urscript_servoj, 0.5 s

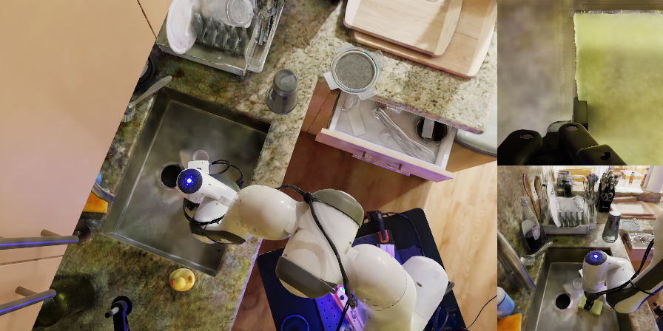R joints 37 42 6 -113 -6 153 16, 426 408 26, -4 -1 -100, -50 86 1, 58. Camera 274 299 1387, 16 -4 -99, -28 -96 0
servoj([0.6511, 0.7290, 0.1040, -1.9669, -0.1130, 2.6628, 0.2823])
rq_move(88)

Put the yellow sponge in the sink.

servoj([0.6751, 0.7494, 0.0828, -1.9678, -0.1281, 2.7176, 0.3130])
rq_move(206)
